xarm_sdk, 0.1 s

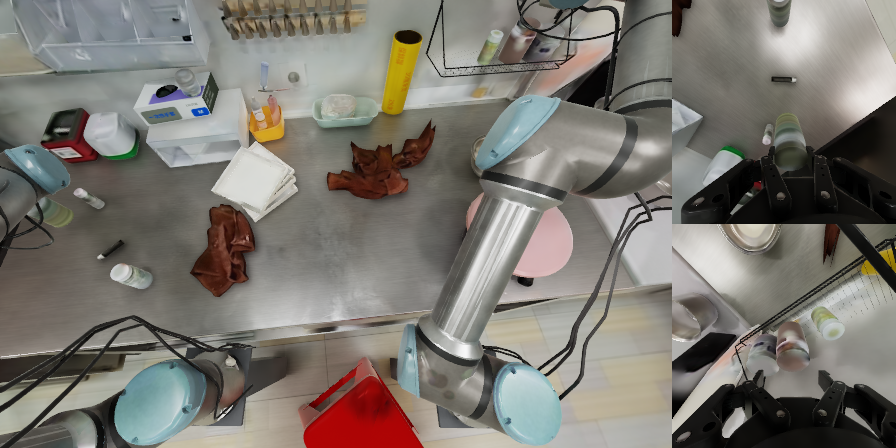R 920 -539 332, 46 -28 -84, 48 87 -2, 87. L 391 745 204, 27 32 -91, -76 64 0, 50. Camera 77 10 746, 43 1 -90, 1 -100 0
right.set_servo_cartesian([920.4, -539.5, 332.1, -178.7, 32.6, 151.7])
right.set_gripper_position(849)
left.set_servo_cartesian([391.2, 745.4, 204.4, 179.7, 24.8, -130.2])
left.set_gripper_position(487)

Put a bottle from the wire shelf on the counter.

right.set_servo_cartesian([920.3, -539.5, 332.0, -178.8, 32.7, 151.7])
right.set_gripper_position(850)
left.set_servo_cartesian([391.4, 745.4, 223.6, 179.8, 24.9, -130.4])
left.set_gripper_position(98)
